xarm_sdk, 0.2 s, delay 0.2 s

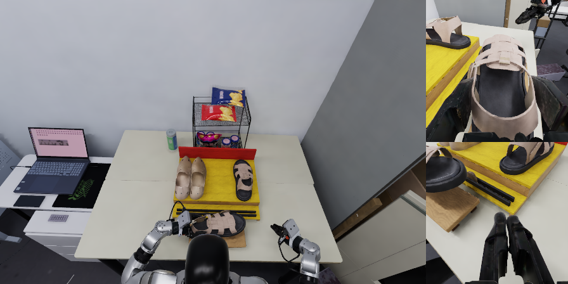R 258 -276 137, 66 59 -47, 66 -75 -2, 0. L 245 38 153, 27 -93 -24, -96 -29 5, 63. Camera -109 3 1065, 67 1 -74, 5 -100 3
right.set_servo_cartesian([258.1, -276.4, 137.4, -177.9, -62.2, 39.2])
right.set_gripper_position(0)
left.set_servo_cartesian([244.7, 37.9, 153.4, 167.3, -75.5, -60.9])
left.set_gripper_position(646)

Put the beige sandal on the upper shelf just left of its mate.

right.set_servo_cartesian([258.3, -276.4, 137.5, -177.9, -62.2, 39.2])
left.set_servo_cartesian([244.6, 37.1, 162.2, 168.9, -76.7, -62.4])
left.set_gripper_position(233)
